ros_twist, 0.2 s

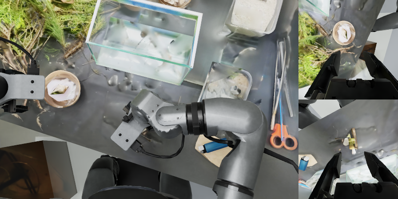R 211 -7 78, -6 6 -100, 62 79 1, 54. L 257 251 158, 4 -23 -97, -100 -3 -4, 55. Camera 146 5 850, 15 -4 -99, 1 -100 5

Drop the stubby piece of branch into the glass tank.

right_twist: {linear: {x: -0.002, y: 0.007, z: -0.004}, angular: {x: 0.02, y: -0.01, z: 0.04}}
right_gripper: {position: 0.055}
left_twist: {linear: {x: 0.000, y: 0.000, z: 0.000}, angular: {x: 0.00, y: 0.00, z: 0.00}}
left_gripper: {position: 0.055}
